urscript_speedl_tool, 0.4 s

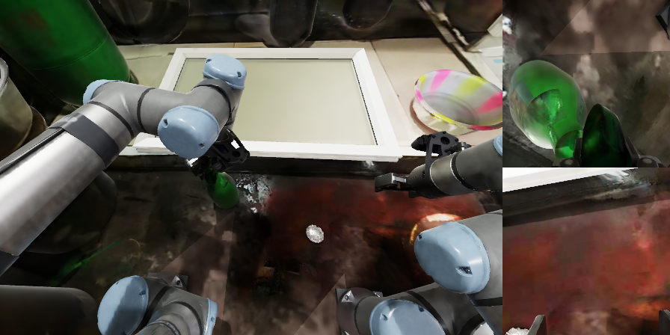R 370 531 213, -3 98 21, 98 7 -19, 88. L -150 510 272, -32 94 -15, -70 -34 -63, 34. Camera 754, -4 87 49, 100 4 0

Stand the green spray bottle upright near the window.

speedl(in_tool([-0.154, -0.195, 0.079, -0.05, -0.04, -0.17]), a=5) # right
rq_move(0) # right
speedl(in_tool([-0.002, 0.001, -0.002, 0.00, 0.00, 0.00]), a=5) # left
rq_move(254) # left
